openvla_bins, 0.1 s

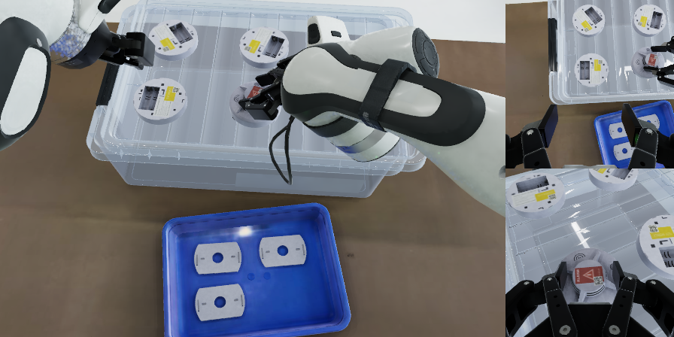R 1 -137 869, -64 2 77, 49 -76 43, 60. L -187 -145 640, 7 0 100, 99 10 -7, 73. Camera 910, -1 -50 -87

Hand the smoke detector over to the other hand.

129 126 124 128 128 128 174 130 128 139 128 128 128 210
